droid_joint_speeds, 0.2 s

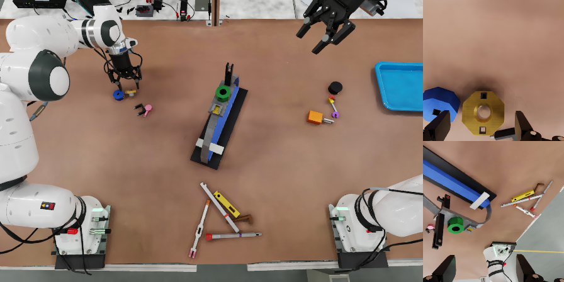R joints 25 -4 -10 -99 37 82 88, 409 -232 496, -37 52 -77, -90 -39 17, 69. L joints -7 45 -3 -89 -5 108 -14, 564 410 39, -45 -6 -89, 14 -99 -1, 74. Camera -88 36 1046, 36 0 -93, -1 -100 0

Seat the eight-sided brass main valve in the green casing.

[0.00, 0.00, 0.00, 0.00, 0.00, 0.00, 0.00, 0.20, 0.00, 0.00, 0.00, -0.02, 0.00, 0.02, 0.00, 0.15]
